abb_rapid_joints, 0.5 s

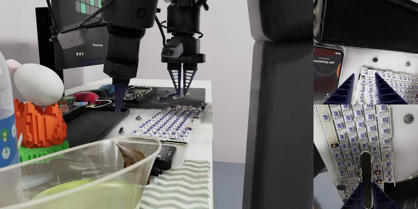R joints -58 -39 78 -126 -52 90 -67, 193 -78 64, 1 5 -100, 97 -25 -1, 15. L joints -5 45 -16 -128 46 80 36, 292 183 83, 28 -28 -92, 21 -92 34, 38. Camera 124 675 184, 18 -96 -20, -98 -18 0
T_ROB_R: MoveAbsJ [-58.1,-39.4,78.1,-126.2,-51.6,89.6,-66.7], vmax, fine, tool0;
T_ROB_R: g_MoveTo 15.3;
T_ROB_L: MoveAbsJ [-4.7,45.4,-16.1,-128.1,45.7,80.4,36.2], vmax, fine, tool0;
T_ROB_L: g_MoveTo 37.7;

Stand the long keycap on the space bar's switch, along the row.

T_ROB_R: MoveAbsJ [-62.7,-15.6,81.2,-112.8,-50.9,95.2,-63.5], vmax, fine, tool0;
T_ROB_R: g_MoveTo 9.0;
T_ROB_L: MoveAbsJ [-24.1,30.8,-28.6,-109.4,38.9,95.8,14.1], vmax, fine, tool0;
T_ROB_L: g_MoveTo 31.3;
